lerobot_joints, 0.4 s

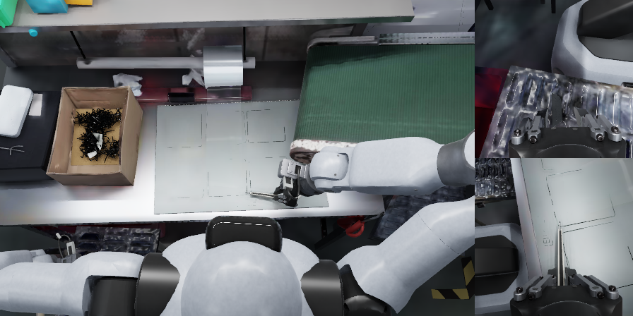R joints -105 -54 51 133 85 -20 -11, 280 -98 25, 5 34 -94, 99 -12 1, 14. L joints 61 -8 50 -79 -16 -30 9, 95 425 -284, 10 -50 -86, -98 -20 0, 42. Camera -18 10 1116, 35 0 -94, 4 -100 1
{"right_j1.pos": -104.7, "right_j2.pos": -54.5, "right_j3.pos": 50.9, "right_j4.pos": 133.5, "right_j5.pos": 85.2, "right_j6.pos": -19.5, "right_j7.pos": -11.0, "right_grip.pos": 15, "left_j1.pos": 61.3, "left_j2.pos": -8.0, "left_j3.pos": 49.5, "left_j4.pos": -79.4, "left_j5.pos": -15.5, "left_j6.pos": -30.0, "left_j7.pos": 9.3, "left_grip.pos": 46}

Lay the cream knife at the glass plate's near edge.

{"right_j1.pos": -106.0, "right_j2.pos": -54.4, "right_j3.pos": 50.4, "right_j4.pos": 133.4, "right_j5.pos": 84.6, "right_j6.pos": -19.1, "right_j7.pos": -10.2, "right_grip.pos": 47, "left_j1.pos": 61.3, "left_j2.pos": -8.0, "left_j3.pos": 49.5, "left_j4.pos": -79.4, "left_j5.pos": -15.5, "left_j6.pos": -30.0, "left_j7.pos": 9.3, "left_grip.pos": 47}
